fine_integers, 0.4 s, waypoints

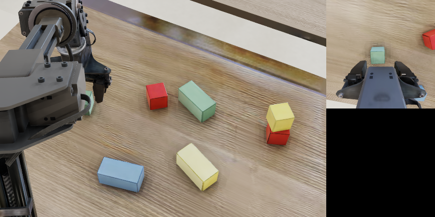R 319 188 58, -1 0 -100, 27 -96 0, 51. Camera -8 -120 588, 53 27 -80, 45 -89 0
31903,18762,5798,-31084,-4247,74,5060

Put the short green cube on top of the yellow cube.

32020,19210,2122,-31125,-4553,172,5060
